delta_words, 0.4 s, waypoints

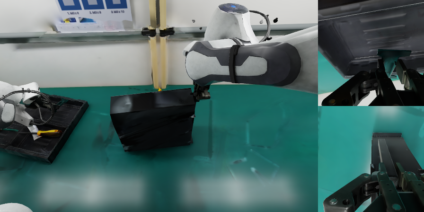R 124 527 506, -12 98 13, 9 14 -99, 19. L -553 719 646, 23 84 48, -90 0 43, 24. Camera 795, -3 75 66, 100 3 0

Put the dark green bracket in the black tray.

R right 12 down 14 near 1 ccw 1 tipright 1 close 19 L left 2 down 30 near 6 tipaway 0 close 24
